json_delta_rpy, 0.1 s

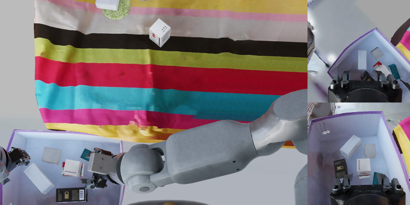R 247 230 -45, 11 54 -84, 98 -20 0, 59. L 227 378 73, 0 0 -100, 68 -74 0, 55. Camera 100 48 1222, 25 0 -97, 0 -100 0

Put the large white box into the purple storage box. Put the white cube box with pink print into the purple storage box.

{"right": {"position": {"x": -2.1, "y": -11.3, "z": 15.7}, "grip": 0.59}}
